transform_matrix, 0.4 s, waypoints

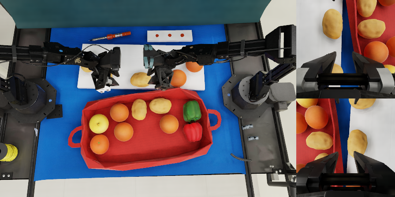R 49 -42 132, -7 59 -80, 100 3 -7, 34. L 46 85 129, -7 -53 -84, -100 2 7, 35. Camera -300 -30 977, 30 -1 -95, -2 -100 0
right matrix: 0.020 0.997 -0.071 0.049 0.806 0.026 0.591 -0.042 0.592 -0.069 -0.803 0.132; gripper: 0.034
left matrix: 0.025 -0.997 -0.069 0.046 -0.847 0.016 -0.532 0.085 0.531 0.072 -0.844 0.129; gripper: 0.035

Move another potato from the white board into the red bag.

right matrix: 0.065 0.992 -0.110 0.077 0.827 0.008 0.562 -0.068 0.558 -0.127 -0.820 0.115
left matrix: 0.076 -0.993 -0.094 0.080 -0.814 -0.007 -0.581 0.057 0.576 0.121 -0.808 0.121; gripper: 0.034
